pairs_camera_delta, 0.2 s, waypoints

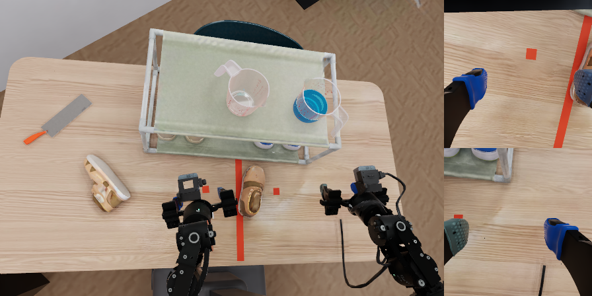R 294 100 776, -18 -31 94, 98 -2 18, 77. L -53 116 746, -7 -24 97, 98 -19 2, 89. Camera 864, 17 -27 -95

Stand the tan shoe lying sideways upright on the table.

R: position x=-1 y=+2 z=-1 rotation rx=-0.1 ry=+0.1 rz=-0.1 grip=+1 | L: position x=-38 y=+8 z=+4 rotation rx=-1.3 ry=-1.2 rz=-4.6
